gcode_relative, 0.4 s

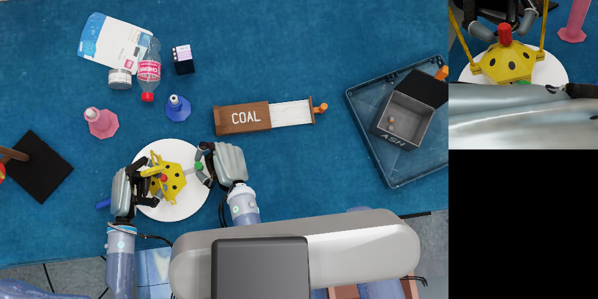R 372 57 86, -1 85 -52, 100 0 -2, 18, tips -32 86 129, -30 127 130, -28 83 92, -42 84 79, -72 97 92. L 344 145 111, 28 -93 -25, 96 29 1, 33, tips 17 80 124, 15 135 127, 15 85 84, 29 85 71, 58 99 87. Camera 239 3 1121, 16 -1 -99, -6 -100 0

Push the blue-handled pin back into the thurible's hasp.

T1 G91 G1 X0.0 Y0.0 Z0.0 A0.0 B0.0 C0.0 S0.0
T2 G91 G1 X-15.6 Y55.0 Z-2.4 A5.1 B1.4 C0.1 S40.1
